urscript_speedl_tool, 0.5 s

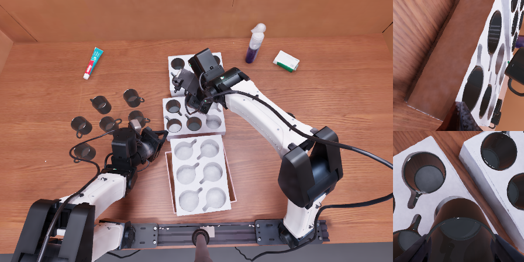R -2 667 350, -32 89 32, 45 -16 88, 47. L -106 729 247, 53 53 66, 34 -85 41, 0. Camera 795, 0 94 33, 100 0 0

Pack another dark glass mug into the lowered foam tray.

speedl(in_tool([-0.002, -0.007, 0.019, 0.03, -0.02, -0.01]), a=5) # right
rq_move(152) # right
speedl(in_tool([0.000, 0.000, 0.000, 0.00, 0.00, 0.00]), a=5) # left
rq_move(255) # left
